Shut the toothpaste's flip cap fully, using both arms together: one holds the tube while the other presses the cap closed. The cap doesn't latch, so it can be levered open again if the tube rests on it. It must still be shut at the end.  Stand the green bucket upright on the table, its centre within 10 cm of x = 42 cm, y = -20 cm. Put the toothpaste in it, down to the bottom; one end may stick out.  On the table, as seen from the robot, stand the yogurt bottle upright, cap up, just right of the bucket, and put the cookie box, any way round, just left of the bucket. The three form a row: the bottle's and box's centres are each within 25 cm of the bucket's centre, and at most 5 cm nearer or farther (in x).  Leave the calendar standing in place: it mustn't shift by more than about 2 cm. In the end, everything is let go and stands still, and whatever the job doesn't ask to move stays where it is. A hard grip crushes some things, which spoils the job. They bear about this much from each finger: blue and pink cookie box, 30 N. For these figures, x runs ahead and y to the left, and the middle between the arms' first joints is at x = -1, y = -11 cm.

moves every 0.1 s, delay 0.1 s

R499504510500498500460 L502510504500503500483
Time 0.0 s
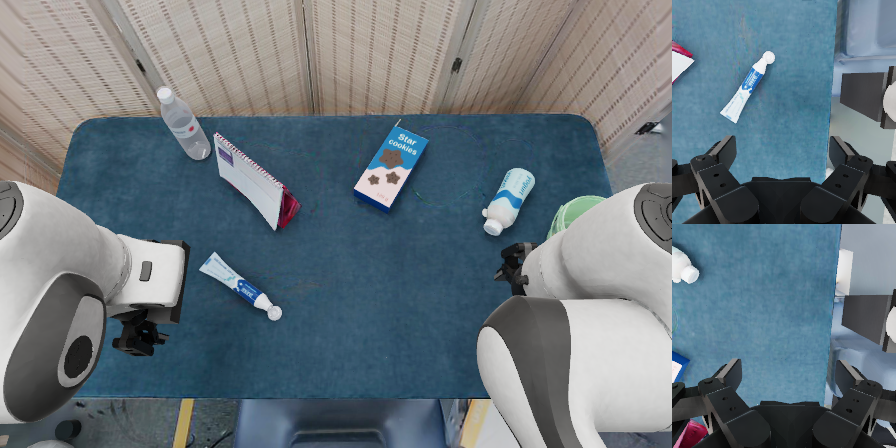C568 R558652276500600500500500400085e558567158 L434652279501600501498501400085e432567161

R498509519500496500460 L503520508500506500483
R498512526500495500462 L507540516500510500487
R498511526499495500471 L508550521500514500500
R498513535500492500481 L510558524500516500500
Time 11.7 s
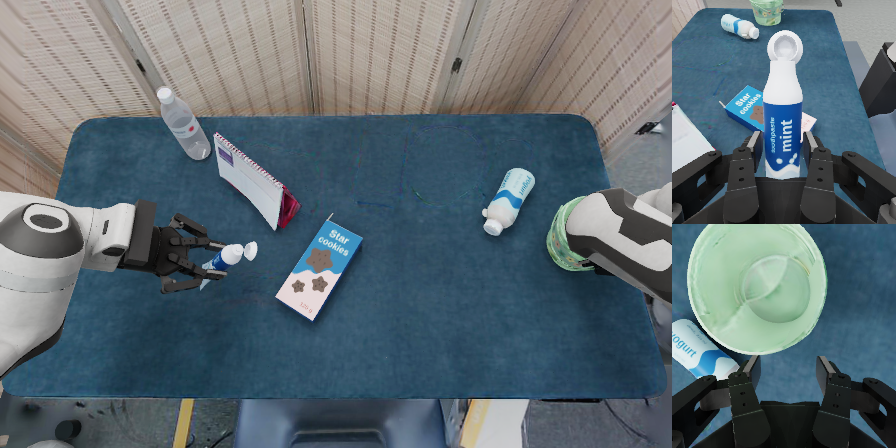C568 R619692313499599515512515402052e571565220 L446673303577564502502500400038e428561210

R536500492501507501500
R525501495501505501500
R511501499
R504501500
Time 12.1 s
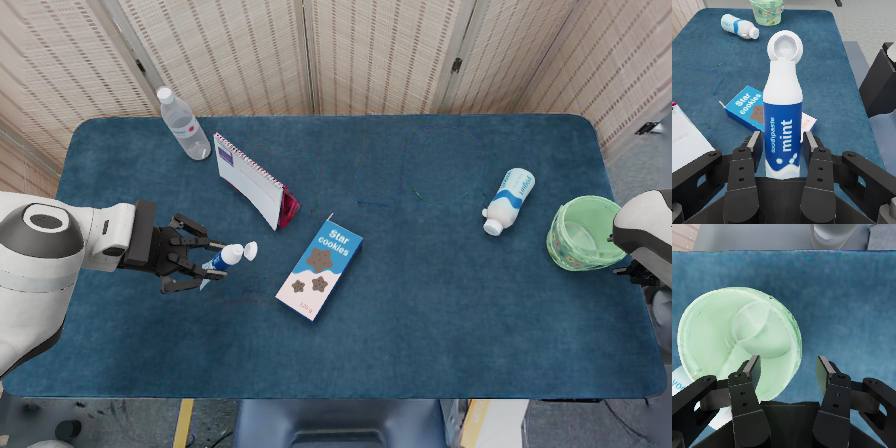C568 R633692309500599516502516401052e575566221 L446673303577564502502500400038e428561210

hold
hold
hold
hold
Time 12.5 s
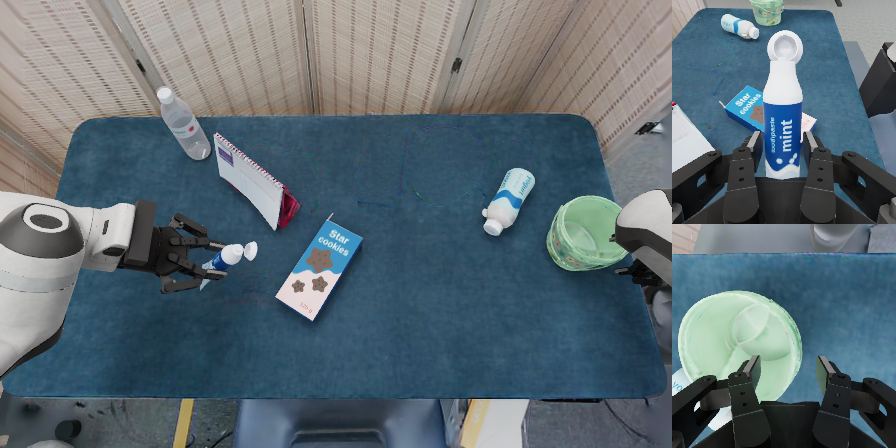C568 R634692309500599517502517401052e575566221 L446673303577564502502500400038e428561210

R499506495
R499511491
R499516494
R500517501
R500517505
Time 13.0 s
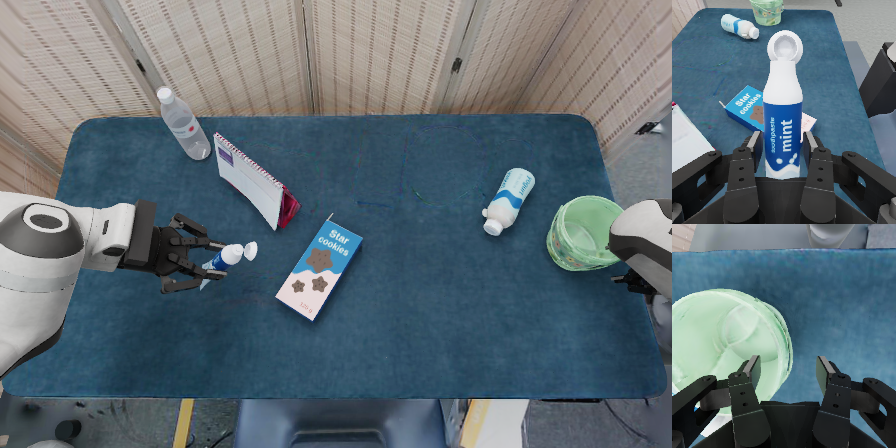C568 R633697307500599516502516401052e576567222 L446673303577564502502500400038e428561210

R501517504
R501509502500500500460
R501503502500500500460
R500499502500499500460
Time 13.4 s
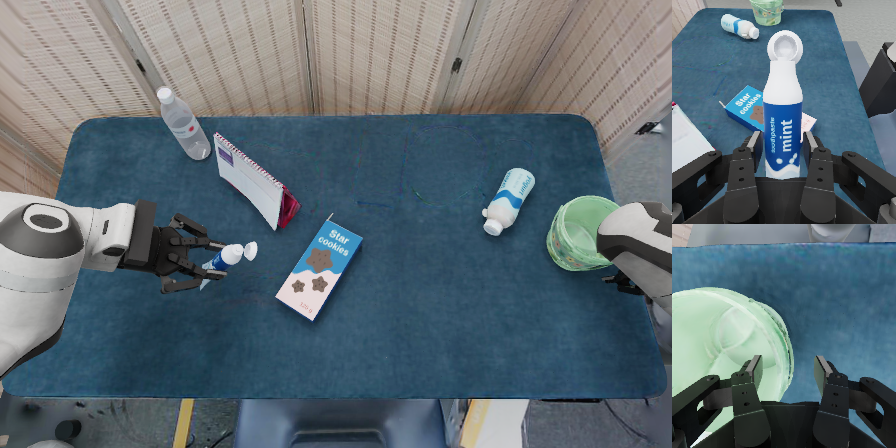C568 R633702308500599516502516401044e577569226 L446673303577564502502500400038e428561210

R500500501500500500461
R500500500500500500470
R500500500500500500479
R500500500500500500488
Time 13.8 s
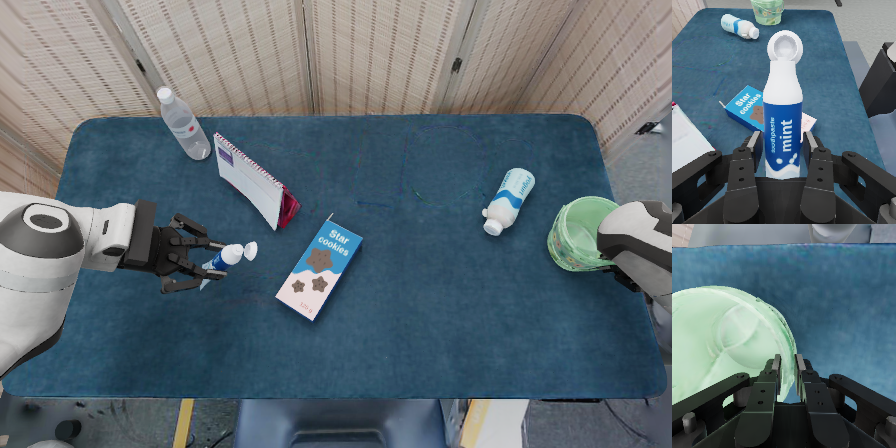C568 R633702308500599516502516401012e577569226 L446673303577564502502500400038e428561210

R500500500500500500488
R500500500500500500488
R497484499
R495467499
R476453495
